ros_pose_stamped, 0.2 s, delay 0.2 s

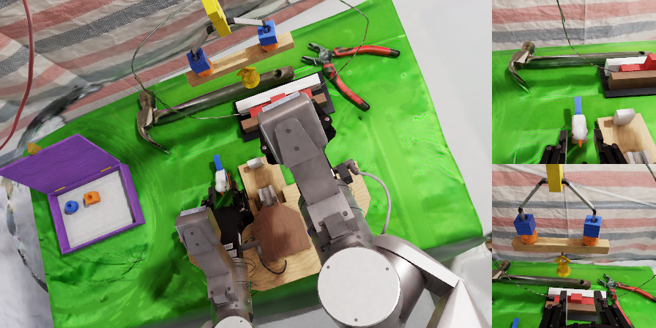R 439 -88 207, 88 8 -46, 7 -100 -3, 34. L 391 60 40, 86 -5 -50, -6 -100 0, 33. Camera 278 -105 713, 21 16 -96, -29 -93 -22
right_pose: {position: {x: 0.4394, y: -0.0885, z: 0.2068}, orientation: {x: -0.855, y: -0.024, z: -0.517, w: 0.032}}
right_gripper: {position: 0.0344}
left_pose: {position: {x: 0.3906, y: 0.0603, z: 0.0401}, orientation: {x: 0.866, y: -0.028, z: 0.499, w: 0.015}}
left_gripper: {position: 0.0335}

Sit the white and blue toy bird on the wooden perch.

right_pose: {position: {x: 0.4121, y: -0.1882, z: 0.2054}, orientation: {x: -0.853, y: -0.074, z: -0.513, w: 0.057}}
right_gripper: {position: 0.0345}
left_pose: {position: {x: 0.4041, y: 0.0609, z: 0.0322}, orientation: {x: 0.867, y: -0.022, z: 0.498, w: 0.015}}
left_gripper: {position: 0.0340}
